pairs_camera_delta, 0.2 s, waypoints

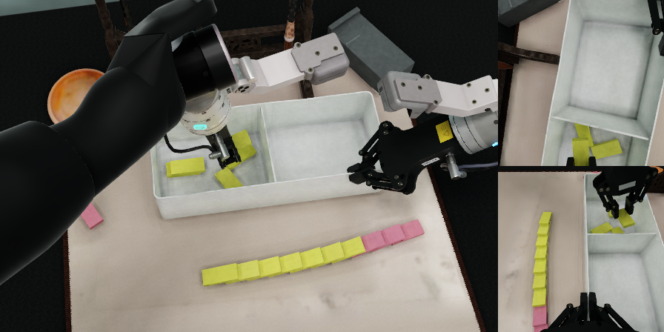R 132 11 814, -76 37 53, -13 -89 44, 2. L -31 -27 838, 11 24 97, 36 89 -26, 19. Camera 804, 0 -44 -90

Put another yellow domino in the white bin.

R: position x=+0 y=+0 z=+0 rotation rx=+0.0 ry=+0.0 rz=-0.1 grip=-2 | L: position x=+1 y=+6 z=+12 rotation rx=-0.1 ry=-0.3 rz=-0.2 grip=-13
